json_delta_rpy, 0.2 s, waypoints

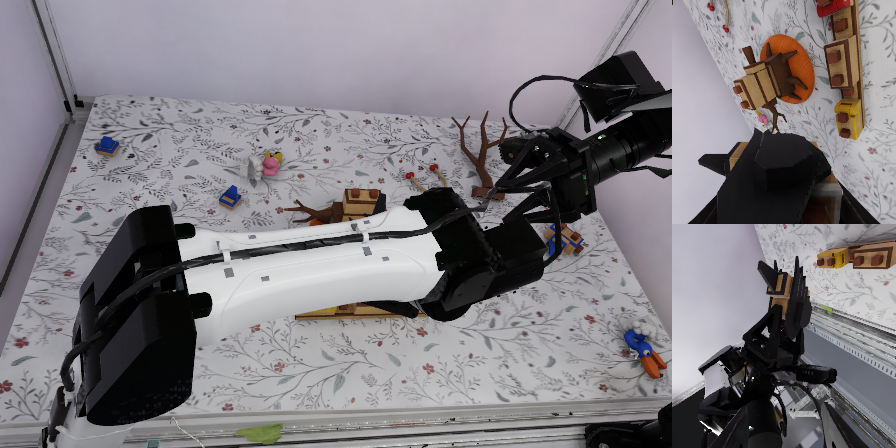R 236 -110 304, -24 86 -45, -28 -50 -82, 53. L 215 37 212, 69 4 -72, -70 30 -65, 63. Camera -122 206 699, 62 -18 -77, -10 -98 15

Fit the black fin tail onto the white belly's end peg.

{"right": {"position": {"x": 1.1, "y": -2.1, "z": 0.3}, "rotation": {"roll": -0.2, "pitch": -0.1, "yaw": -0.4}}, "left": {"position": {"x": 8.1, "y": 10.7, "z": -10.3}, "rotation": {"roll": -10.2, "pitch": 5.1, "yaw": 12.1}, "grip": 0.53}}
